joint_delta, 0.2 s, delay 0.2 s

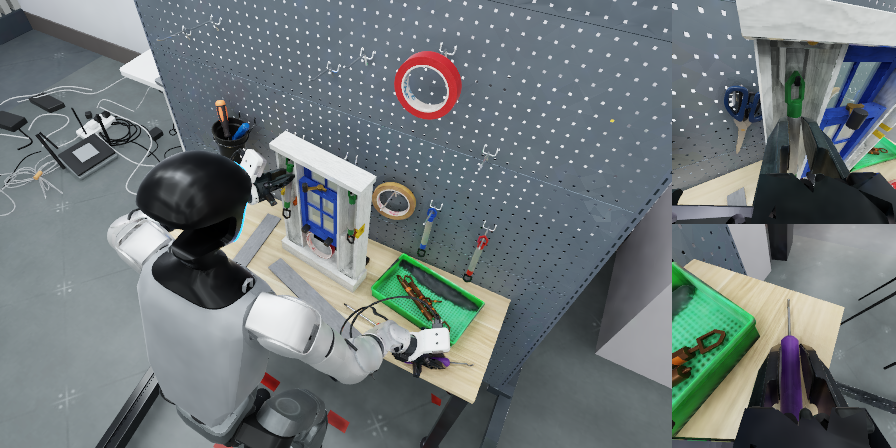R joints -34 -28 31 53 86 -21 -42, 258 -359 15, 35 -69 -63, -90 -44 -2, 19. L joints -30 57 -20 -27 -61 14 21, 359 112 291, 92 -37 -12, -37 -93 5, 15. Camera -223 -360 1014, 55 32 -77, 51 -86 0

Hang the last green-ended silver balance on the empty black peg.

R500502507502493503503515 L500500500500500500500485
